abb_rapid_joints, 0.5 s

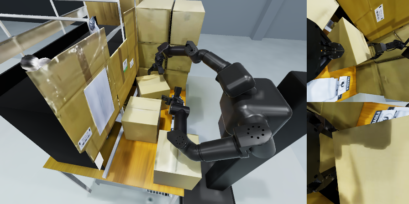R joints 79 -129 -45 -31 -3 -41 47, 537 -605 204, 21 -18 -96, 90 42 12, 103. L joints -60 2 -89 -93 45 33 28, 418 -320 216, 54 -74 -40, -84 -40 -38, 0. Camera 361 552 1041, 11 -69 -72, -99 -16 1
T_ROB_R: MoveAbsJ [78.9,-128.8,-44.7,-30.7,-2.5,-41.4,46.6], vmax, fine, tool0;
T_ROB_R: g_MoveTo 103.0;
T_ROB_L: MoveAbsJ [-59.7,2.5,-89.0,-93.0,45.3,33.1,27.5], vmax, fine, tool0;
T_ROB_L: g_MoveTo 0.0;

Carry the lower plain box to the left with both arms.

T_ROB_R: MoveAbsJ [67.9,-119.9,-42.6,-55.5,1.8,-27.6,49.6], vmax, fine, tool0;
T_ROB_L: MoveAbsJ [-60.0,1.7,-88.7,-92.8,45.4,33.5,27.6], vmax, fine, tool0;
